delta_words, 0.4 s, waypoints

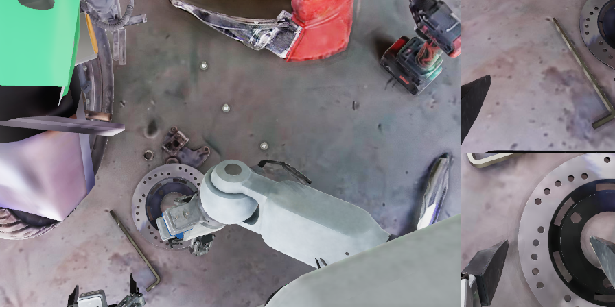R -96 1170 107, -32 94 -12, -38 -1 92, 72. L -236 1100 12, -14 71 69, 98 -1 20, 100. Camera 1201, 0 97 23, 100 0 0

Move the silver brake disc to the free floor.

R right 1 down 21 near 1 tipaway 0 close 1 L open 1
